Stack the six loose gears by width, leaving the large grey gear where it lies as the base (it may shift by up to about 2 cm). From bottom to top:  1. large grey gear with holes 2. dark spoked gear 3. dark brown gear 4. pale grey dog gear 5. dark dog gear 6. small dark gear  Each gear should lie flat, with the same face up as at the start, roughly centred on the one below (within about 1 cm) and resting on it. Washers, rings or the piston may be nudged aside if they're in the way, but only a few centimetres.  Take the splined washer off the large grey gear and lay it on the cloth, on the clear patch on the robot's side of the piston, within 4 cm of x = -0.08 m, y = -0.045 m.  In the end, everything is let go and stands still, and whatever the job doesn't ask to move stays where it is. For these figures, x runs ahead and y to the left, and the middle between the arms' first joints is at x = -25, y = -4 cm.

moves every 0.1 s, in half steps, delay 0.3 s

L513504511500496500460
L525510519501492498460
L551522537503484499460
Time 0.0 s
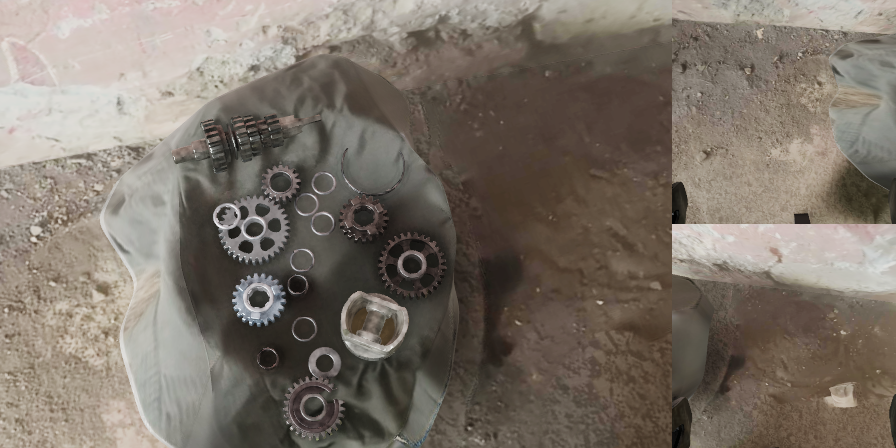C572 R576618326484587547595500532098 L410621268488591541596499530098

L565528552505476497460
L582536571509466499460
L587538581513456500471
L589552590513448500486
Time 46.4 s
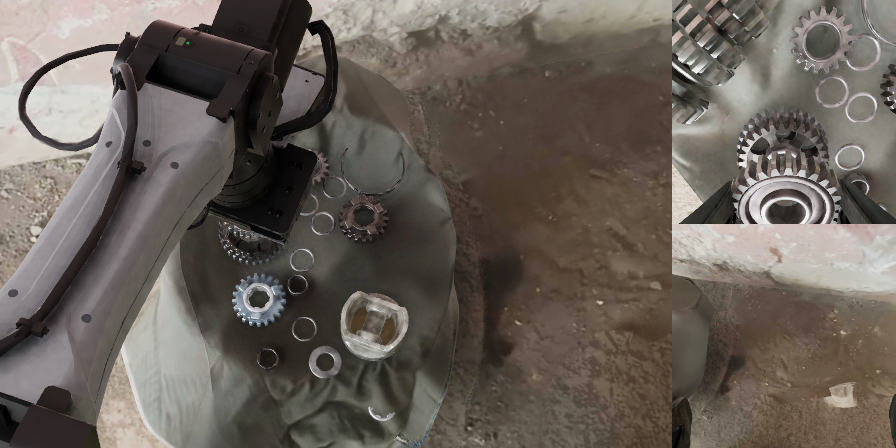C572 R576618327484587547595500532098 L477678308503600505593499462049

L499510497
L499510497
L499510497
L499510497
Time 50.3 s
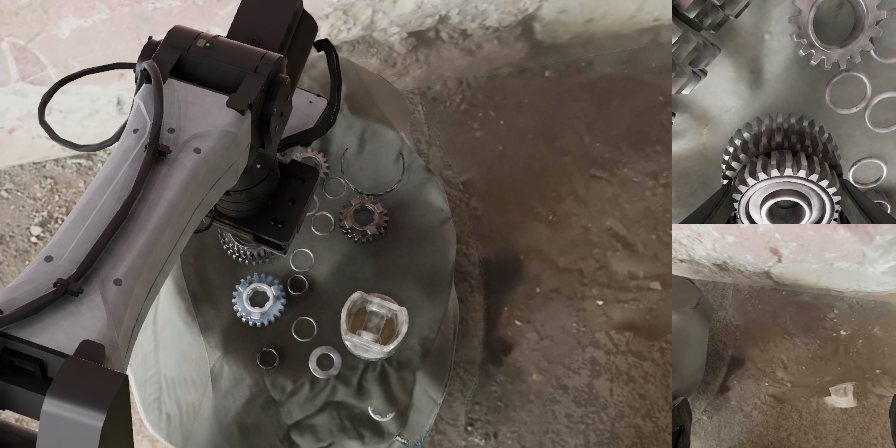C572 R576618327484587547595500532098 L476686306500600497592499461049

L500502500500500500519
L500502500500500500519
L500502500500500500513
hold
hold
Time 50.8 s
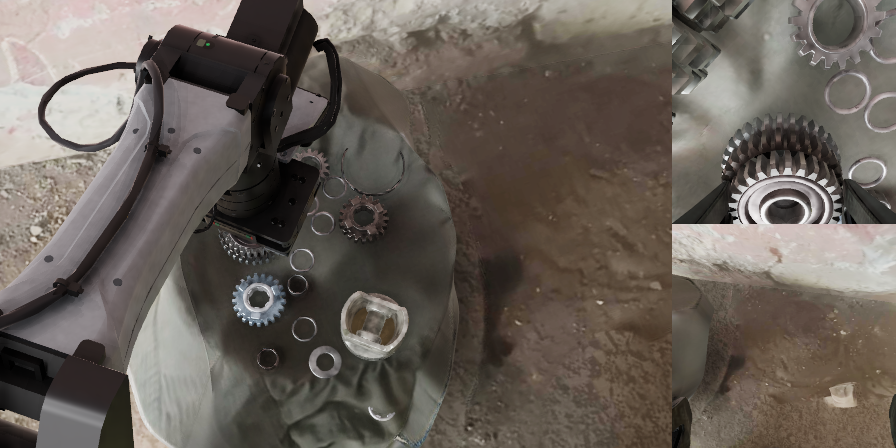C572 R576618327484587547595500532098 L476686306500600497592499461053

hold
L501478503507500498500
L502454507512500495500
L503420490514500496500
L502386473516500495500
L504400434519500493495
L508434396517500493495
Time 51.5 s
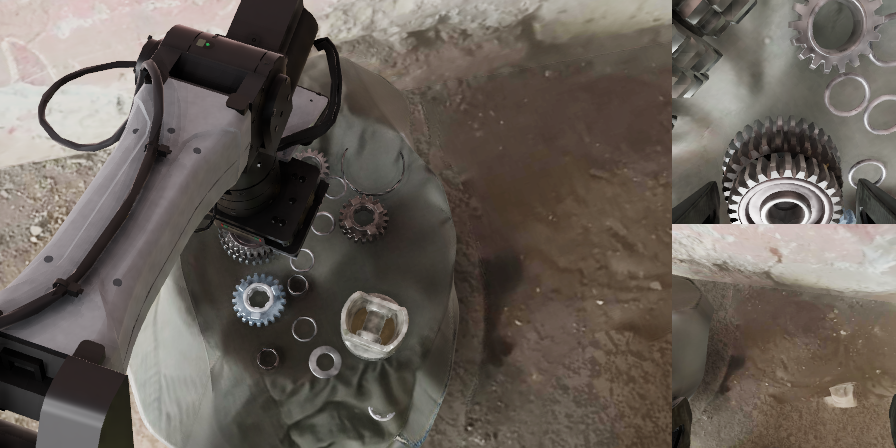C572 R576618327484587547595500532098 L476685307500600499592499461066

L508506410509498497500
L513552460508496496500
L511568506505494497500
L505566510497494501500
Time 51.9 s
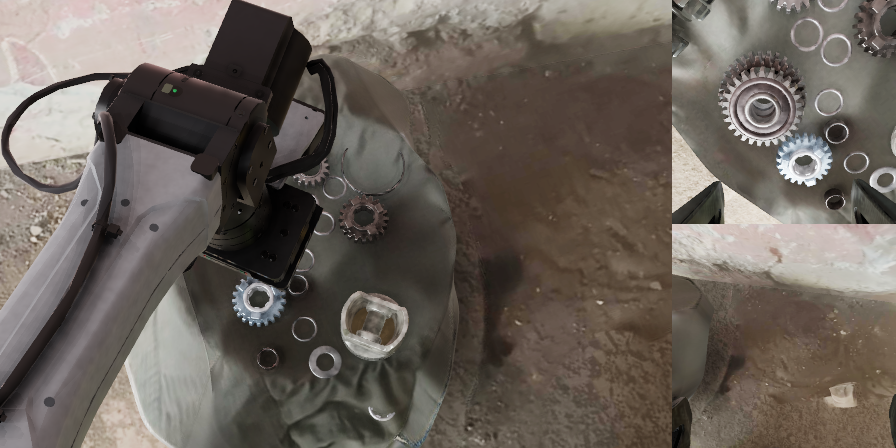C572 R576618327484587547595500532098 L476673295503600505591500459062

L503544509
L501524504
L499506502
hold
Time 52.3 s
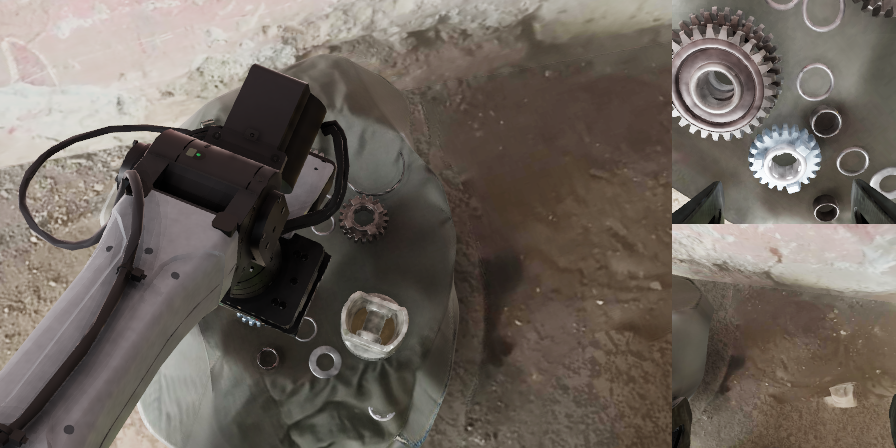C572 R576618327484587547595500532098 L477682292503600504591499459062

hold
hold
L495514496497496501500
L492528493492498504500
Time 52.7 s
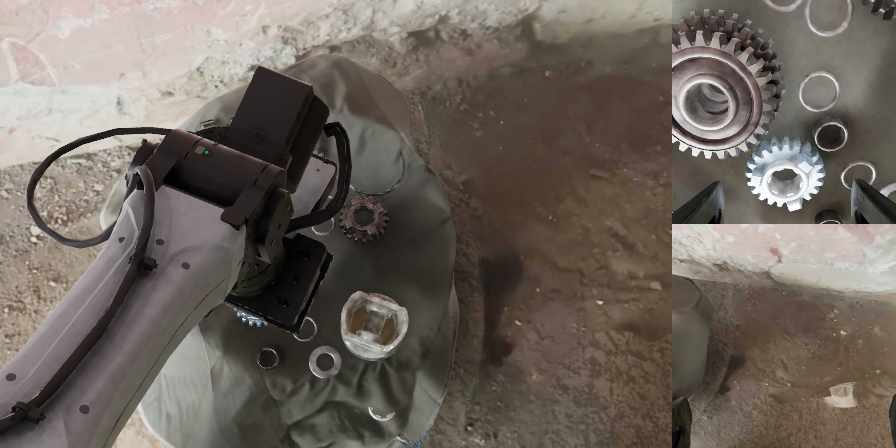C572 R576618327484587547595500532098 L478684292502600504591499459062

L491538489490498505500
L490546486486498506500
L490544486487498506500
L490538486488498505500
L491530489490498505500
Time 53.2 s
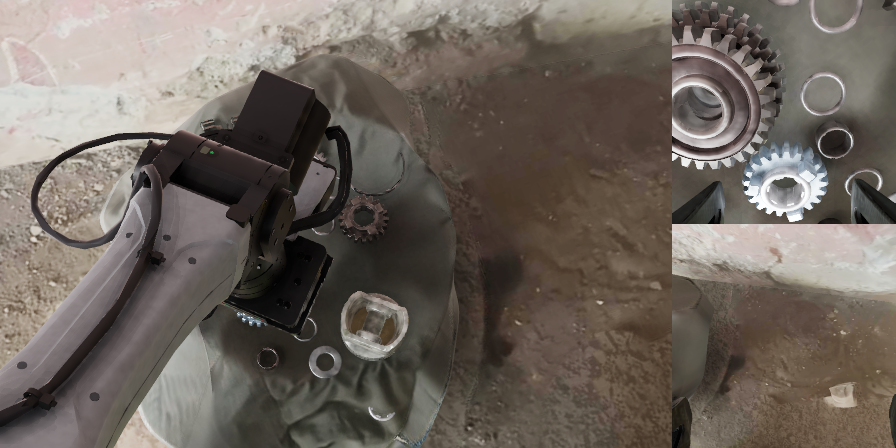C572 R576618327484587547595500532098 L478687292501600501592499460062

L491526489491498503500
L491526489491498503474
L491526489491498503474
L494526487491498503486
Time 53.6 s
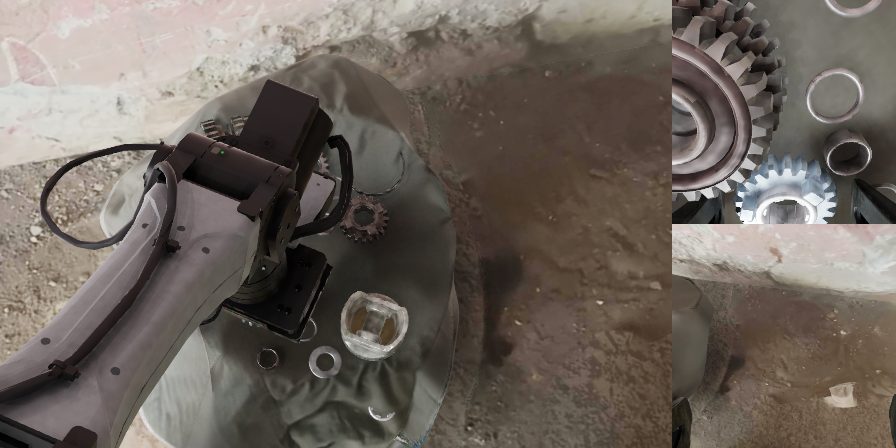C572 R576618327484587547595500532098 L477691291500600498592499460062

L494526487491500503493
L494526487491500503493
L494526487491498503493
L499486497503500499490
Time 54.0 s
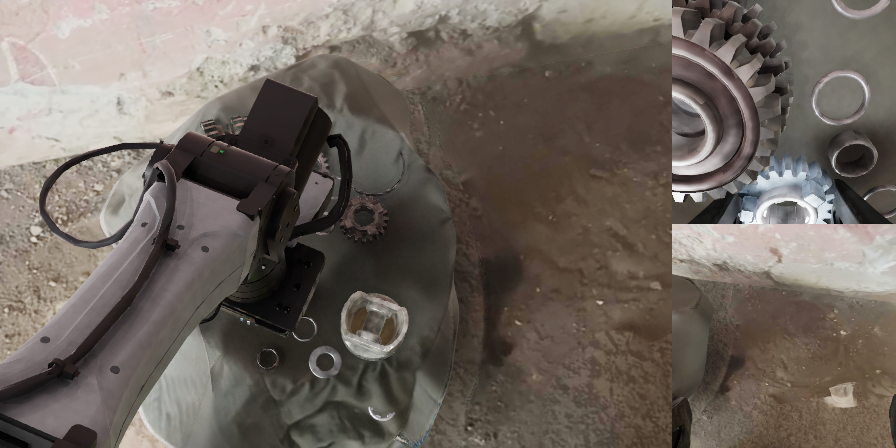C572 R576618327484587547595500532098 L477691291499600498592500460043

L504450508513500494490
L503408505515500492490
L501366503515500492490
L499362535515500492490
L498380566513500494490
L495440582508500496490
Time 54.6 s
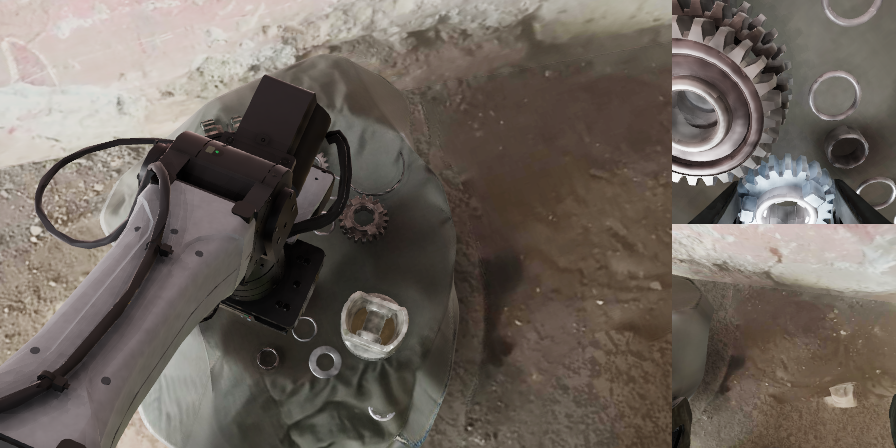C572 R576618327484587547595500532098 L477687292500600501592500460043

L491498575
L491548535486502506490
L492562506481504507490
L496534492486504504490
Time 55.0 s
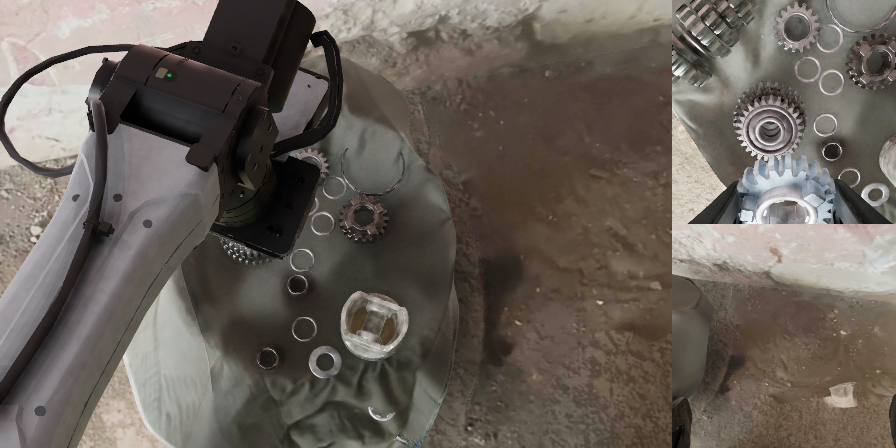C572 R576618327484587547595500532098 L478669305505599513592501462043

L499506496496504501490
L500494500
L499492502
L499490502
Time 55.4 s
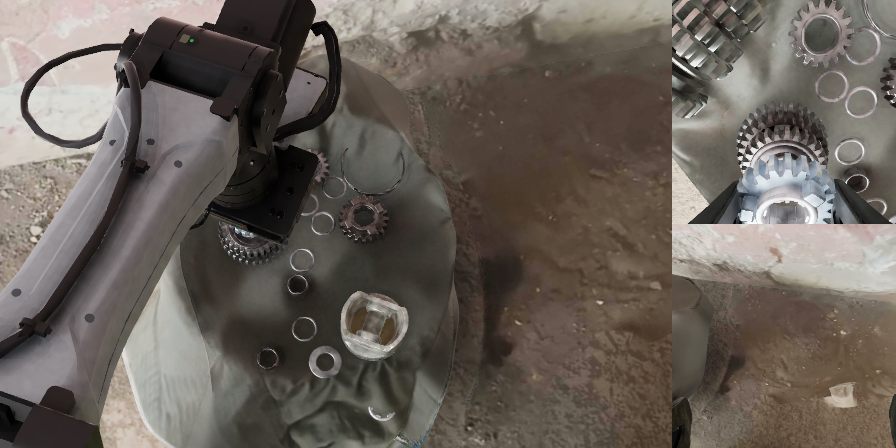C572 R576618327484587547595500532098 L476678307501600504592500462043

L500490500
L502490501
L502492501
L499490502
L499492502
L499490502
L499490502
L499490502
L501490503
L500492500
L499492502
L499492502
L499492502
L499492502
L499492502
L499492502
L499492502
L501492503
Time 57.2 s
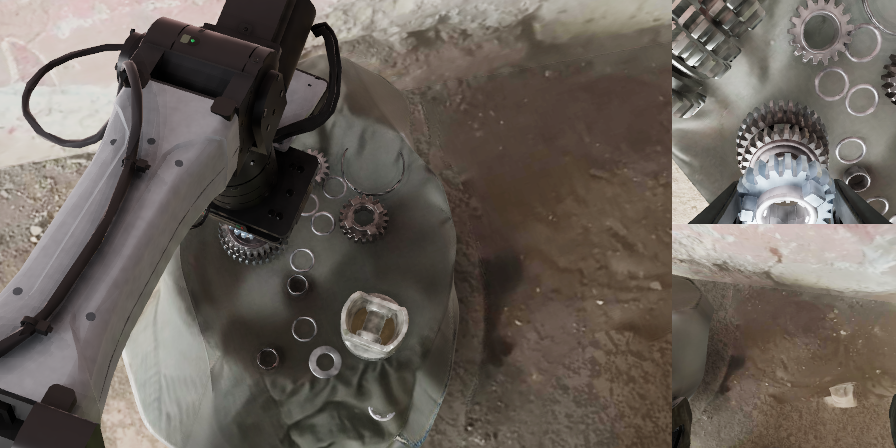C572 R576618327484587547595500532098 L476678307501600504592500461043

L502494501
L502494501
hold
hold
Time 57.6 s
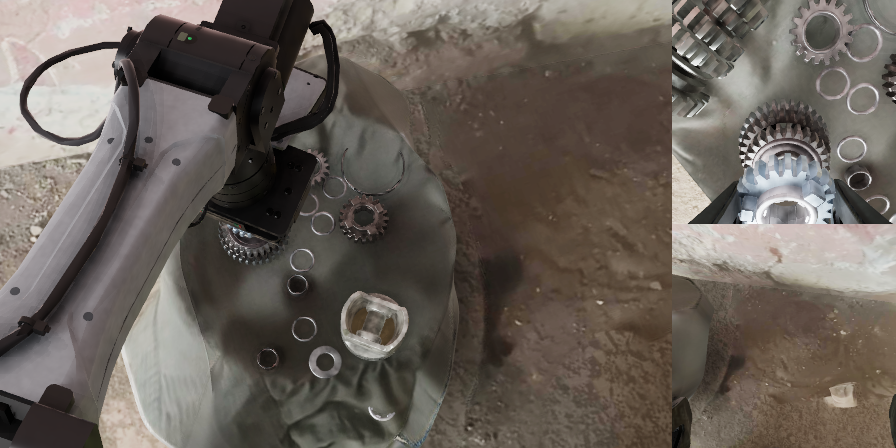C572 R576618327484587547595500532098 L476678307501600504592500460043

L501502498498500499490
L501508498
L501508498
L501514498496500501490
L501520496
L501524496493500502490
L499530496493500502490
L499534496491500503490
L499532496492500504490
L500532494492500504490
L500530494493500502490
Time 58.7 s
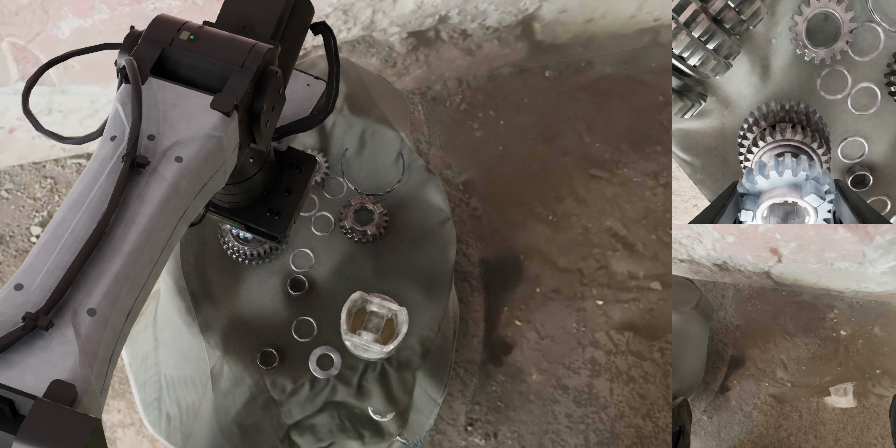C572 R576618327484587547595500532098 L476679307501600502592500460043

L500528494493500502490
L500532494491500501490
L500536494491500503490
L500534494491500503490
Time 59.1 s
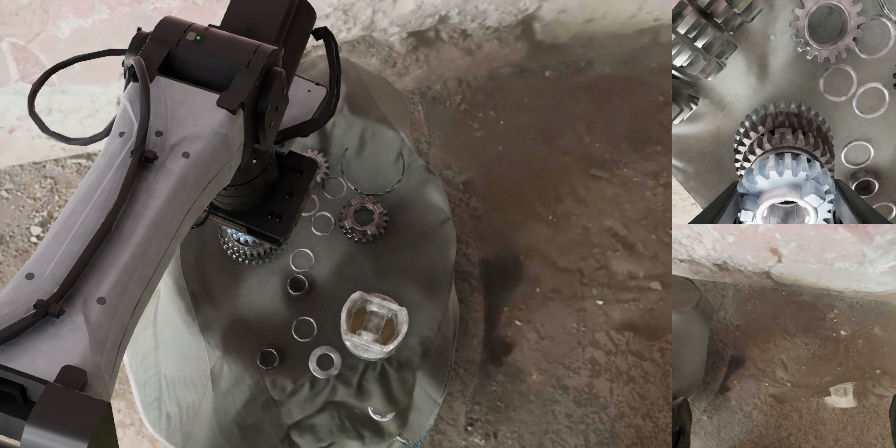C572 R576618327484587547595500532098 L476681307500600500592500460043

L500532494492500504490
L500530494493500502490
L499532491492500504490
L499538491491500503490
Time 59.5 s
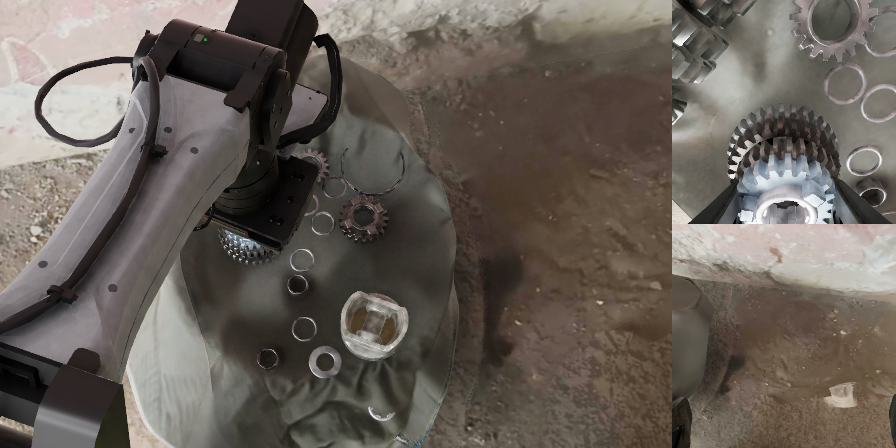C572 R576618327484587547595500532098 L476684306499600498592500460043

L497544489489500503490
L500500500500500500490
hold
hold
hold
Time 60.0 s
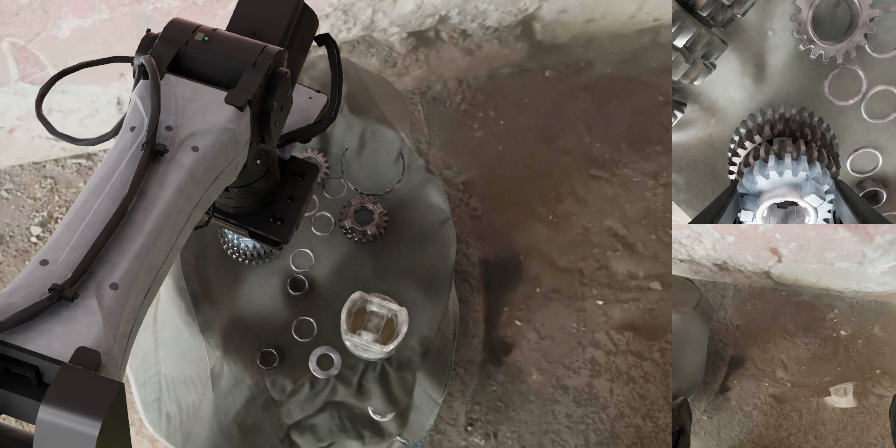C572 R576618327484587547595500532098 L476684306499600497592500460043

L500502500500500500519
L500502500500500500519
L500502500500500500514
hold
hold
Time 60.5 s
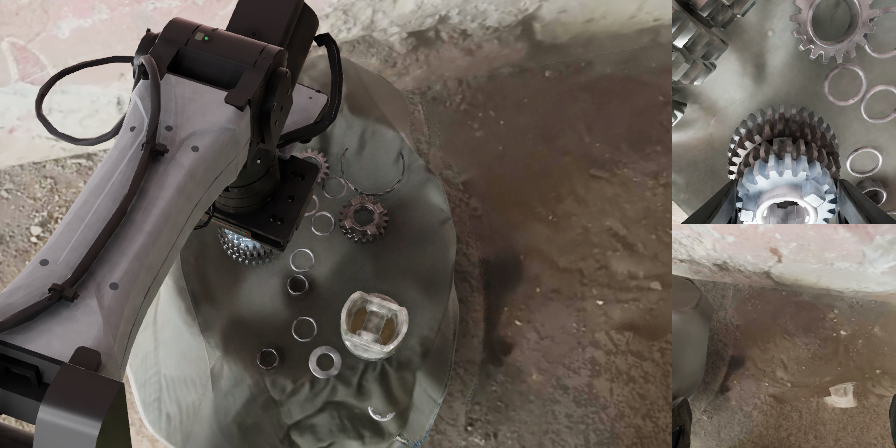C572 R576618327484587547595500532098 L476684306499600497592500460048

hold
L501476503507500498500
L502450507513500494500
L515412505514496494500
L526376504514494494500
L572394506511486493500
L609430501506478494500
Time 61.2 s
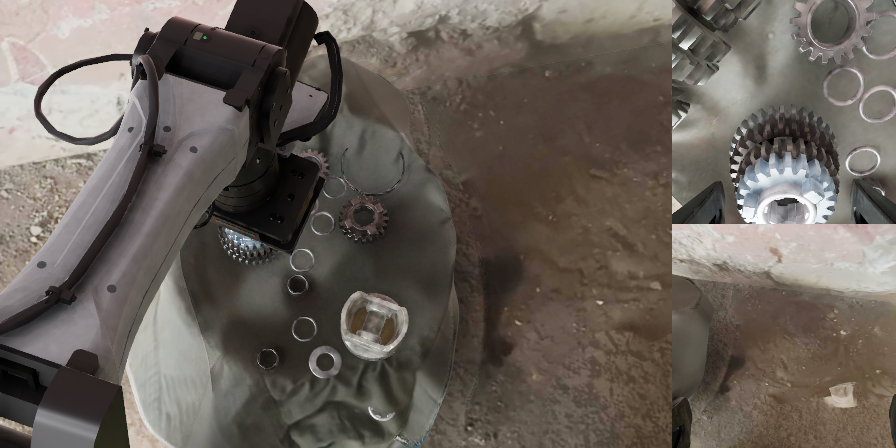C572 R576618327484587547595500532098 L476682307500600499592500460061

L628492489497474495500
L624550487488472498500
L573602488482474503500
L531618495486480504500
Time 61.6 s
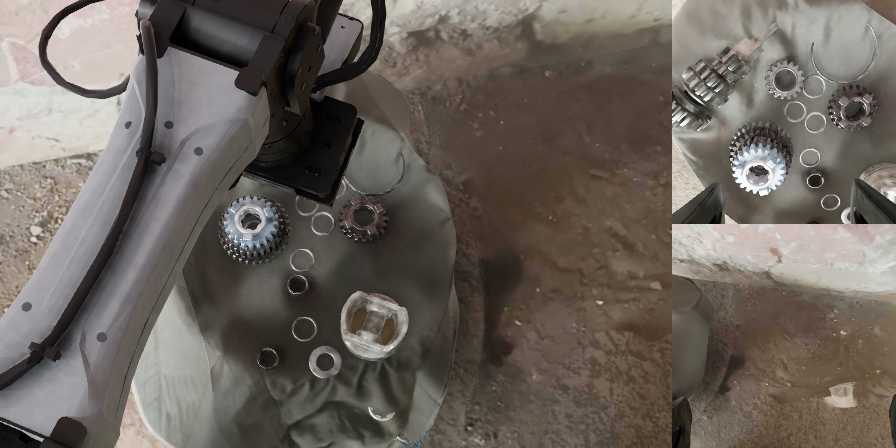C572 R576618327484587547595500532098 L487664312505599512593499464061

L501604496488484505500
L497590501490490505500
L501562504493492502500
L499544502495494503500
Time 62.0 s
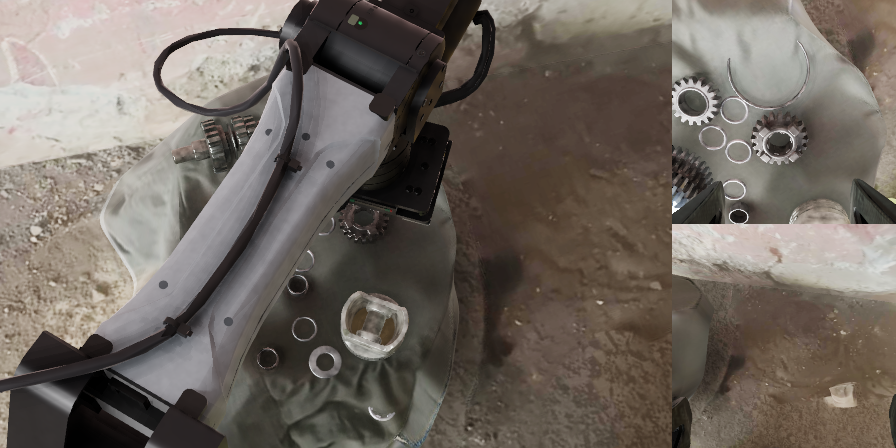C572 R576618327484587547595500532098 L501674310504600507596498471061

L499528497495496503500
L499522497
L497522495495496503500
L497522495495496503500
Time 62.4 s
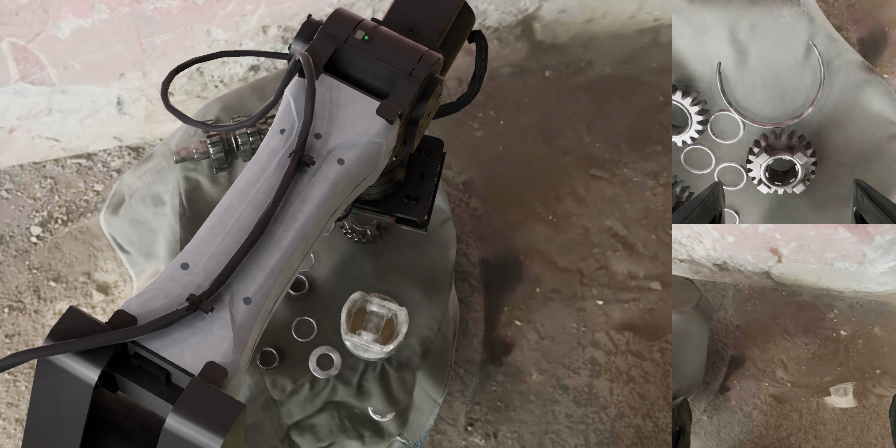C572 R576618327484587547595500532098 L501682310503600504596498474061

L497522495495496503500
L497522495495496503500
L497522495495496503500
L497520495
L499516497
L499510497
L499504497
